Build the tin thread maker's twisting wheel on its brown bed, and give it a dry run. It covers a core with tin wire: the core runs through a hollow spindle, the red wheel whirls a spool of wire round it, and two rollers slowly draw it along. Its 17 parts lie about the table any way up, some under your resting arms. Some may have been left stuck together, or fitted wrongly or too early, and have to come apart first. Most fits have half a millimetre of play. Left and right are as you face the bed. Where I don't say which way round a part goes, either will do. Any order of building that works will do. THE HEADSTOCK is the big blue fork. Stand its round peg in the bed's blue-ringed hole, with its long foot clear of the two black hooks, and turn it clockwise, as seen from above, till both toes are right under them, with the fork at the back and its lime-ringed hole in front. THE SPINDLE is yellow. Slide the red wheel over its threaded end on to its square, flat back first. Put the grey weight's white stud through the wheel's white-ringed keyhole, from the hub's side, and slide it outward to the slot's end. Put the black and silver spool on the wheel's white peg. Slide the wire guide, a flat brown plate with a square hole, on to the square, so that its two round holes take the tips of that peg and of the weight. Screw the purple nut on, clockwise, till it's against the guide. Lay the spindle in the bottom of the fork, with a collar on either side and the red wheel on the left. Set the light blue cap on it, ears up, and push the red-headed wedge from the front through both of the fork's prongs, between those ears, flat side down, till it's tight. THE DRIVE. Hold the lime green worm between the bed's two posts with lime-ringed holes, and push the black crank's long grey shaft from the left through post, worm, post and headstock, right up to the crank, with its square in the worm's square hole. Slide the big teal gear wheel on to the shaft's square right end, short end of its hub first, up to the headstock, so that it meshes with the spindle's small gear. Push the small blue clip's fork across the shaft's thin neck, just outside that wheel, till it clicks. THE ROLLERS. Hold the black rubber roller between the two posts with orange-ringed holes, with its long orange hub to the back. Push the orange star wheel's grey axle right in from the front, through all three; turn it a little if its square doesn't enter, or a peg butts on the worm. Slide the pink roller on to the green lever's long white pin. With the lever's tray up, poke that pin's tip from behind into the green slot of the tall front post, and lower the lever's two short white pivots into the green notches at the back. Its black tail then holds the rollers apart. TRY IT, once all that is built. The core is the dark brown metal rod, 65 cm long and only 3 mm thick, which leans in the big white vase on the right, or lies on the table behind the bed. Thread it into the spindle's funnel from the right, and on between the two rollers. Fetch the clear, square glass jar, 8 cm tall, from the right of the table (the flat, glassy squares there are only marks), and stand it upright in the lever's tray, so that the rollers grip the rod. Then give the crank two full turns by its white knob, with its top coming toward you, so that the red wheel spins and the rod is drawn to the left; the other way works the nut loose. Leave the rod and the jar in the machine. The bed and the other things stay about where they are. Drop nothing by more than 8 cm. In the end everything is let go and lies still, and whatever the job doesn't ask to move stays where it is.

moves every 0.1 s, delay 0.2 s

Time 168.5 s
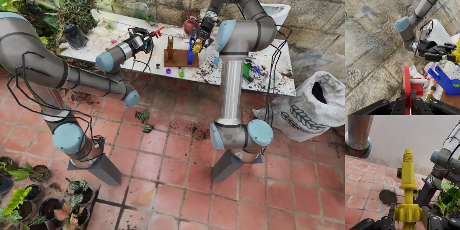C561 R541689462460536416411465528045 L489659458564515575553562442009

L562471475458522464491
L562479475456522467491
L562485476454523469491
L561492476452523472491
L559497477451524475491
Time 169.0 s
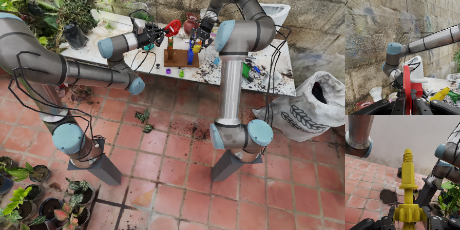C561 R541690462460537416410465527045 L508650451585512552551508414009

L556503478450524479491
L554508479449524481491
L551515479449524485491
L550521480450524488491
L544531484463518492491
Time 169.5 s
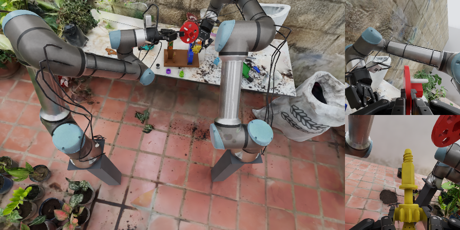C561 R541690462460536416410465527045 L525651444597509523524453415009

L539539489475512496491
L527538499486507498491
L517534506493504499491
L509524507497502499491
L504515506
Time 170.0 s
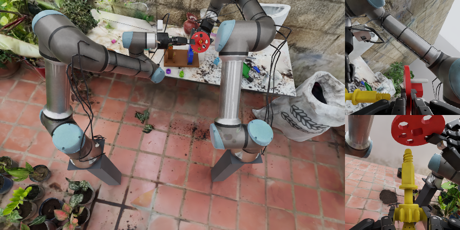C561 R541689462460536416411465528045 L537660441600507506509427432009

L501508505
L501503503
hold
hold
hold
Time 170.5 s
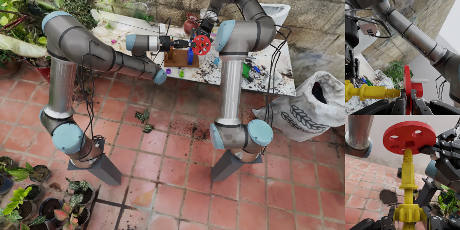C561 R541689462460536416411465527045 L538664443600506505508426433009

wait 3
L499503499501501500491
L497507498501502499491
L497509499501503499491
L497510501501503499491
L498509502
L499507503
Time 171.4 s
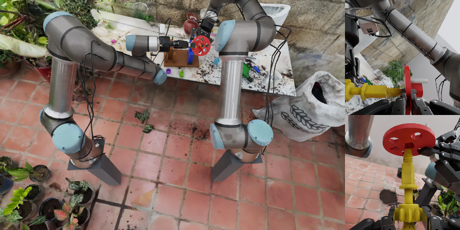C561 R541689462460537416411465527045 L538666443600506503506427432009

L499507505
L499507506
L499509508
L499510509
L499511510
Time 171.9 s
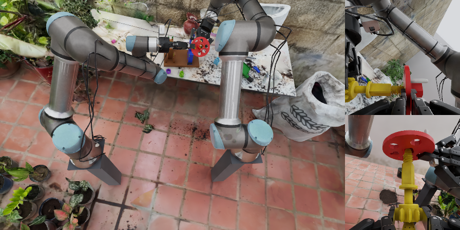C561 R541689462460537416411465527045 L537668444600505502505427432009

L499512510
L499510509
L499509508
L499507506
L499506506
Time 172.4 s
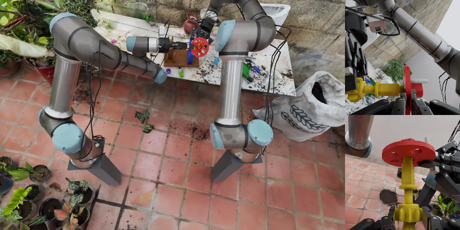C561 R541689462460537416411465527045 L537671447600505502505427432009

L499507506
L499508507
L499510508
L499511510
L499512511
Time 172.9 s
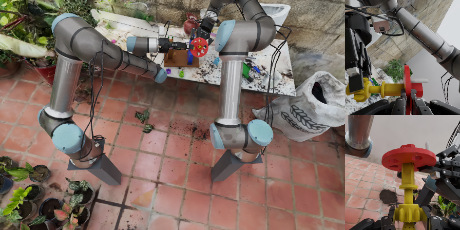C561 R541689462460537416411465527045 L537673449600505502505427432009

L499512511
L499512511
L499512511
L499511511
L499511510
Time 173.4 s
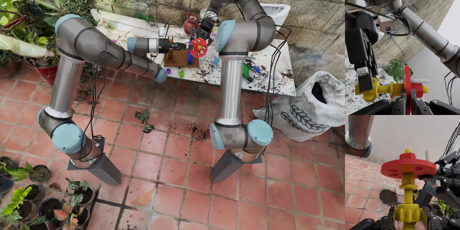C561 R541689462460537416411465527045 L536676452600505502505427432009

L499509508
L499508507
L499505505
L499504503
L500502502
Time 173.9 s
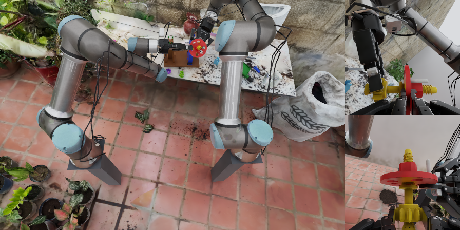C561 R541689462460536416411465527045 L536679454600505502505427432009

hold
hold
hold
L500501500500500500514
L500501500500500500509
L500501500500500500509
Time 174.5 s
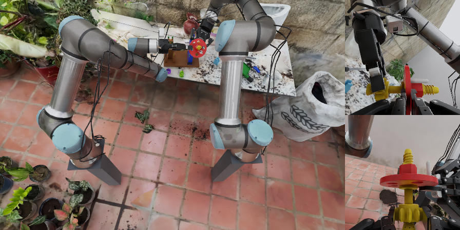C561 R541689462460536416411465528045 L536679455600505502505427432009

L500500500500500500509
hold
hold
hold
hold
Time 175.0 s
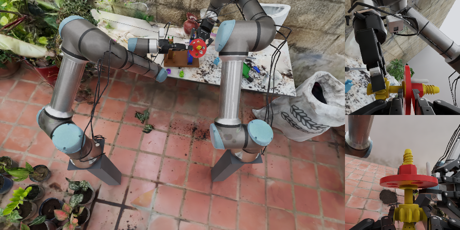C561 R541689462460536416411465527045 L536679455600505502505427432018

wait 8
L492499500
L485499500
L468500500500498500524
L453502499500496501524
L438510502500489505524
L428517503500482509523
L421524505500477514508
L417529506501474517500
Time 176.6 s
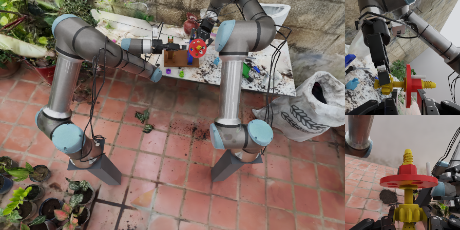C561 R541689462460536416411465527045 L524680455599507507510427432042

R501491485499501500490 L415532507501473520500
R502483471498503500490 L413534507501472522500
R504475459491515500490 L412534507501473524500
R507470452485526499490 L412534506501473525500
R508477460478537499490 L411535506502475527500
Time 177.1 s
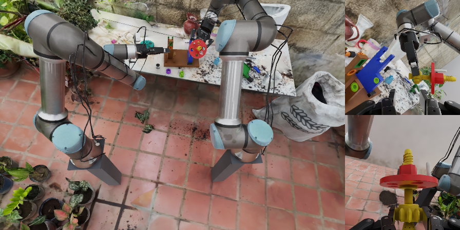C561 R541687458458535416411465530045 L499689458590525534542433439042

R509486470474544498490 L411535506502476528500
R509504492472547498490 L411535506502477530500
R509521510471549498490 L411534506502478531500
R507539529472547499490 L410534505502479533500
R506552543474544499490 L410534505501480534500
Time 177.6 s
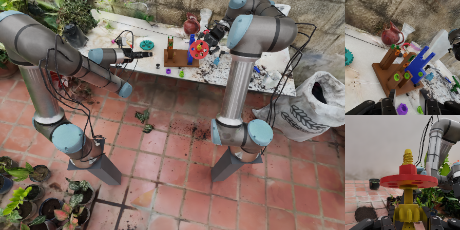C561 R544684449427517434431479570045 L473699460568548556573450453042

R505561551480533499490 L411534505501482535500
R504568556486523499490 L411533505501483536500
R503553544491514500490 L411533504500484537500
R502537530495508500490 L411532504500485538500
R501521518498504500490 L433524503500489529500
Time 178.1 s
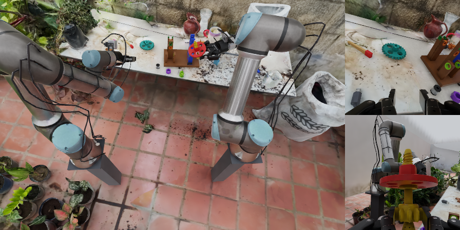C561 R545700463408507462462498592045 L446709462535566567594481470042

R501511509 L454516501500493520500
R501505505 L474509500500497512500
R501502502 L487505499500499506500
L494503499500500503500
L497502499
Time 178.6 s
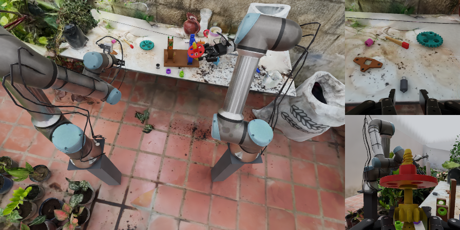C561 R545706467407506465465499594045 L430714463512571569598505479042

L499502499
hold
hold
hold
hold
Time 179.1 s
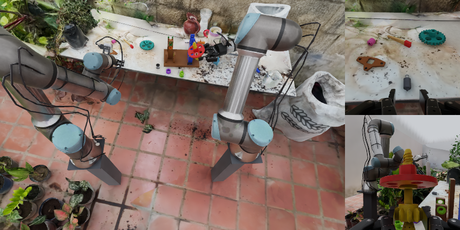C561 R545706467407506465465499594045 L429715462511571569597506479042

L504508509499500500500
L506515518
L508521526498500501500
L508525531
L507526531
L506526529
L504522524
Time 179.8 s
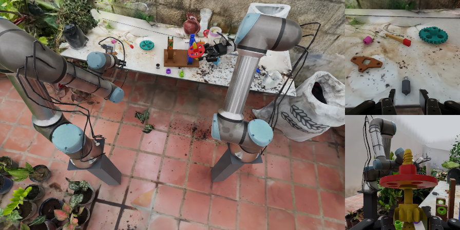C561 R545705467407506465465499594045 L431721468510573568597507478042

L503517519
L502511513
L501506508
L500503505500500500460
L500501503500500500460
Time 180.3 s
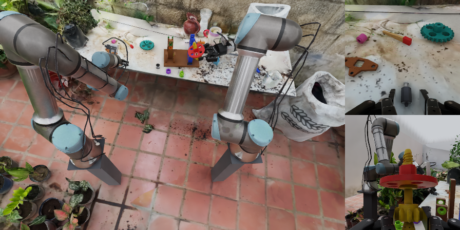C561 R545705467407506465465499594045 L432726474510573568597507478042

L500499502500500500460
hold
L500499500500500500475
L500499499500500500483
L500499499500500500483
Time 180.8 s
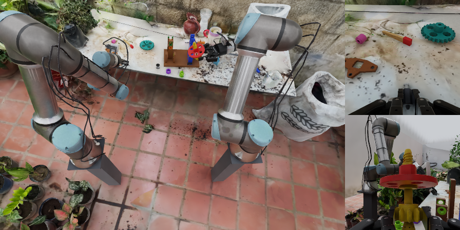C561 R545705467407506465465499594045 L432727475510573568597507478018

L500499499500500500483
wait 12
L500487500
L500474500
L507454499
L515436498
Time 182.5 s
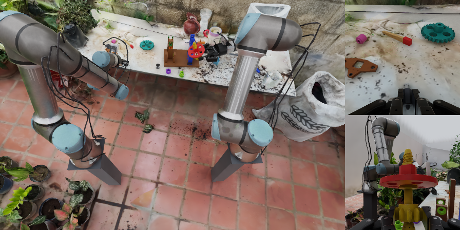C561 R545705467407506465465499594045 L432725475510573568597507478018

L527426495500507508490
L537421493499514515490
L548423490498522524490
L557425488498528530490
L565432487497532534490
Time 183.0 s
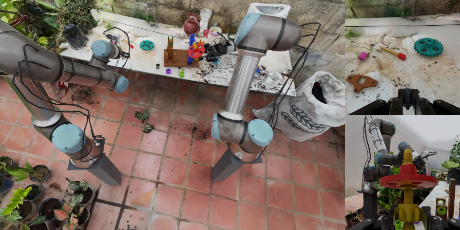C561 R545705467407506465465499594045 L439706474509574567595514472018

L572437485497534536490
L577444485498535536490
L582450484498535536490
L585457483498535536490
L588462483498536536490
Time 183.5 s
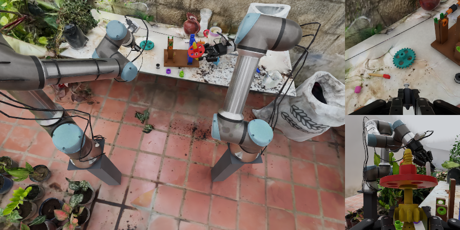C561 R545705467407506465465499594045 L460688470503578562569543442017

L590470483498536537490
L592475483499537537490
L593480482499537538490
L594485482499538538490
L595490482499539539490
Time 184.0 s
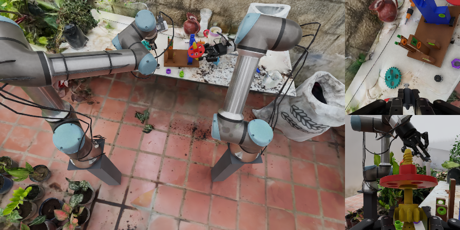C561 R545705467407506465465499594045 L487678466496579561523560423017

L595494483500540540490
L592499483500541541490
L590503484500542542490
L583508485501543543490
L577512486501543544490
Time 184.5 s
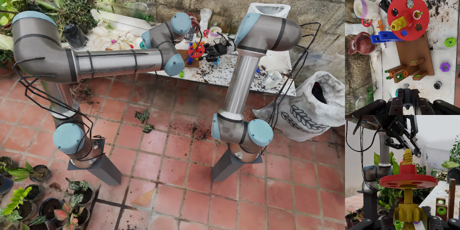C561 R545705467407506465465499594045 L515676461489577563466557425017

L568520488501534535490
L560526490501525525490
L545529494500515515490
L533530498500508508490
L521523500500504504490
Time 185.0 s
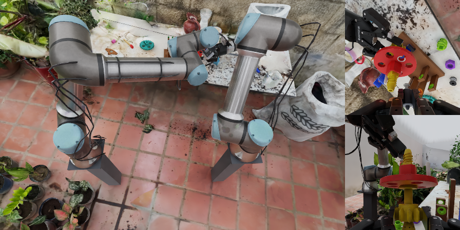C561 R545705467407506465465499594045 L536681457486571568424537446017

L512515500
L506509500
L503504500
L502502500
hold
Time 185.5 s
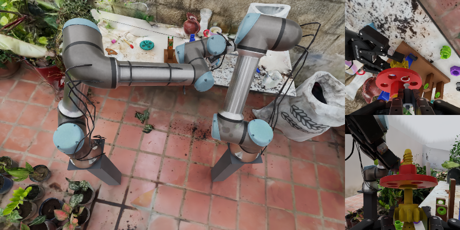C561 R545705467407506465465499594045 L541686457485571569422534448018

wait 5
L502502501500500501490
L504505501500499502490
L504507501
L503507501
L502506501
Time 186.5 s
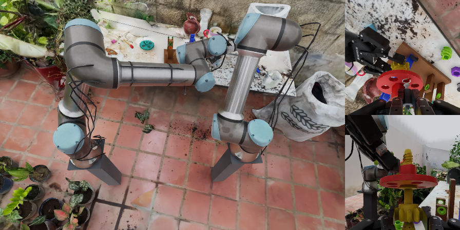C561 R545705467407506465465499594045 L542687458485571569421533448017

L501506501
L501506501
L502506501
L502506501
L502507501
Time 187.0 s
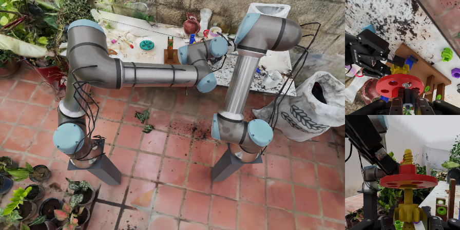C561 R545705467407506465465499594045 L543689458484571569421533448017

L502506501
L501506501
L501504501
L500503500
L500502500
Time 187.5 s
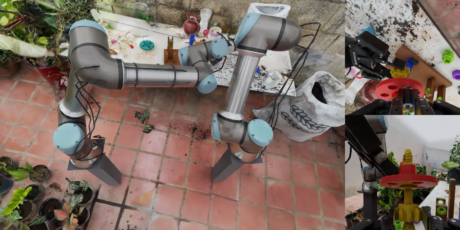C561 R545705467407506465465499594045 L544691458484571569421533448017

hold
hold
L499501499
L499501498
L499501497
L500501496
L500501495
L500500500
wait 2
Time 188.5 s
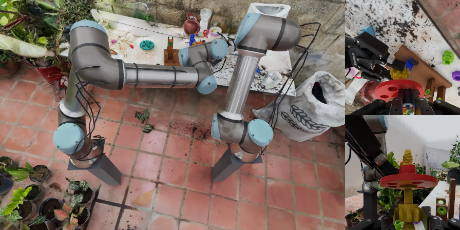C561 R545705467407506465465499594045 L544691458484570569421533448017

hold
L500500500
L500499500
L500499499
L500499498
L500500497
L500500496
L500500496
L500500495
L500500495
L500500495
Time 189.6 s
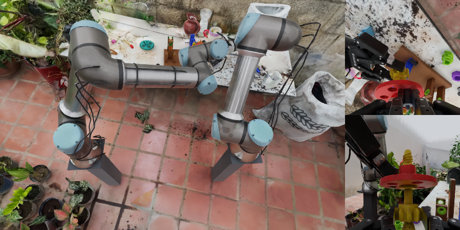C561 R545705467407506465465499594045 L544691457484571569421533448017

L500500495
L500500495
L500500495
L500500496
L500500497
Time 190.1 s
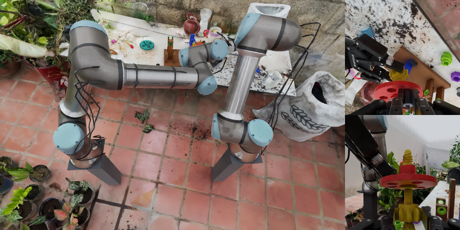C561 R545705467407506465465499594045 L544691456484571569421533448017

L500499497
L500499498
L500499498
L500499498
L500499498
L500499498
L500499498500500500514
L500499498500500500514
L500499498500500500514
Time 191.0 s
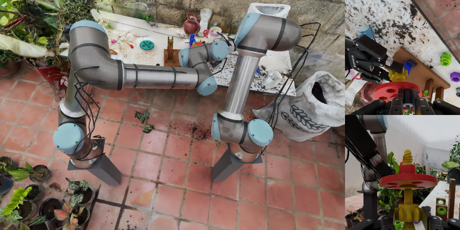C561 R545705467407506465465499594045 L544691456483571569421533448017

L500499499500500500514
L499499499500500500506
hold
hold
hold
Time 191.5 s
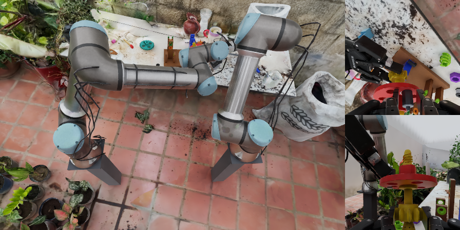C561 R545705467407506465465499594045 L543691455483571569421533448031

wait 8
L502495495
L503489489
L502475481500500500514
L502462474500500500514
L481458485492495496514
L461457498484490492513
L441467512477485488500
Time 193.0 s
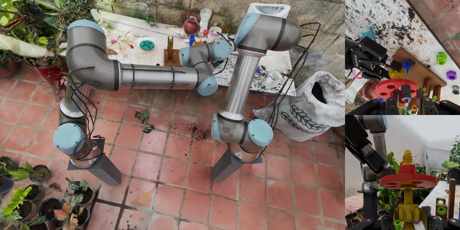C561 R545705467407506465465499594045 L544685451483571568421532447044

L426477523473482486500
L419492528472481486500
L416503530472481486500
L417517530473482487500
L419528530474483487500
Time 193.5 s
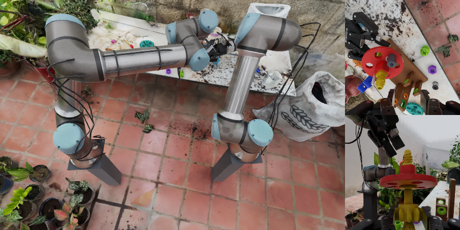C561 R545705467407506465465499594045 L524679456484588545435525428045

L423542527475484488500
L429552526476484488500
L437563523477485488500
L445572520478485489500
L455581517482488491500
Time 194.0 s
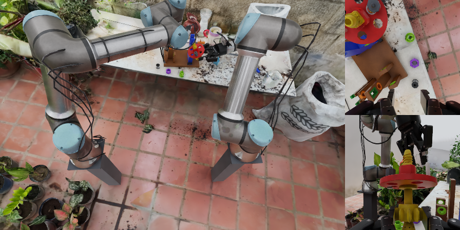C561 R545705467407506465465499594045 L501689464490598518452511413045

L463586514487491494500
L474568509492495496500
L483548506495497498500
L490528503498499499500
L495515501
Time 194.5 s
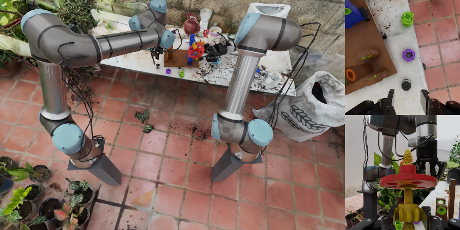C561 R545705467407506465465499594045 L489711469497600503461501408045

L498508501
L499505500
L499503500
hold
hold
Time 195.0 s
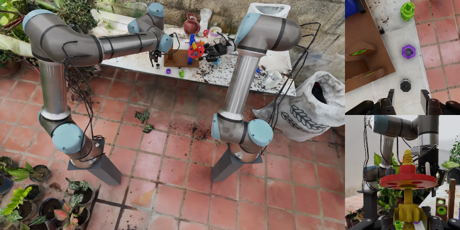C561 R545705467407506465465499594045 L488715469497600502462501408045

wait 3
L500510501499499500500
L500522502498497501500
L500532502497497501500
L499538502497497501500
L499539501498497501500
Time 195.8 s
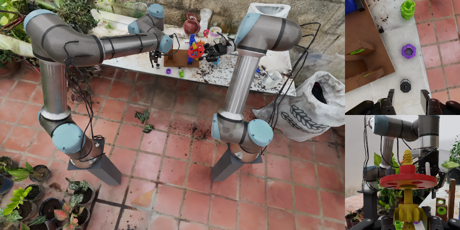C561 R545705467407506465465499594045 L488718469497600501463500407045

L499538501
L499531500
L499524500
L499516500
L499510500
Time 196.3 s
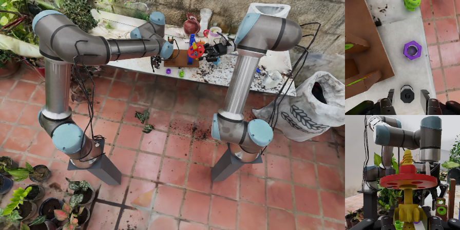C561 R545705467407506465465499594045 L488729469496600499465498406045

L500505500500500500460
L500503500500500500460
L500501500500500500460
hold
L500500500500500500472
